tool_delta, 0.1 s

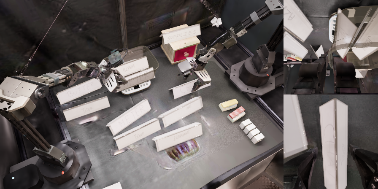R 222 893 669, -30 94 -14, -41 1 91, 63. L -73 809 627, 66 70 28, -40 1 92, 3. Camera 928, 0 82 57, 100 0 0

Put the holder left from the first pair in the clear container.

R486503503500501501501 L500500500500500500497
